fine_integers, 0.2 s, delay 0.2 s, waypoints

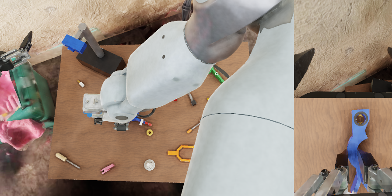R 298 -25 127, 0 19 -98, 100 0 0, 15. L 481 209 383, 95 -15 -28, -15 -99 -1, 101. Camera 147 -199 967, 26 11 -96, 3 -99 -11
29754,-2485,12720,-21170,-21167,-2021,1527,48122,20927,38327,24336,-1945,18334,10140

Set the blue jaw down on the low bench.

29758,-2590,12125,-21149,-21223,-1987,0,48152,20911,38400,24333,-1942,18338,10140
